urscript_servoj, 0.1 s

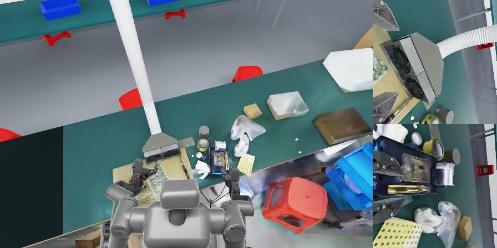R joints 37 -8 -17 -147 -16 52 4, 367 -307 122, 82 2 -57, 3 -100 0, 45. L joints 22 18 16 -161 46 79 19, 372 222 203, 80 -13 -58, -16 -99 -1, 108. Camera -86 -45 1424, 52 2 -85, 3 -100 -1
servoj([0.6436, -0.1361, -0.2892, -2.5677, -0.2757, 0.9088, 0.0751]) # right
rq_move(150) # right
servoj([0.3896, 0.3102, 0.2809, -2.8023, 0.7982, 1.3748, 0.3243]) # left
rq_move(0) # left

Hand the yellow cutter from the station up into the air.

servoj([0.6040, -0.1480, -0.2562, -2.4883, -0.2562, 0.8658, 0.0707]) # right
